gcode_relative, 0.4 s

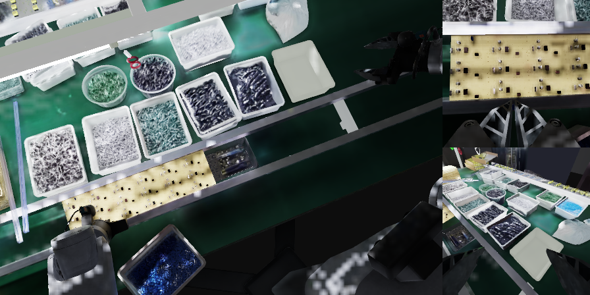R 361 -392 314, 76 33 -57, 40 -91 1, 78. L 474 359 120, 37 -13 -92, -32 -95 0, 2. Camera 167 222 1058, 29 -23 -93, -63 -78 0

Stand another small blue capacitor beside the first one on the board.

T2 G91 G1 X45.2 Y8.9 Z0.9 A-0.4 B-1.4 C0.9 S0.0
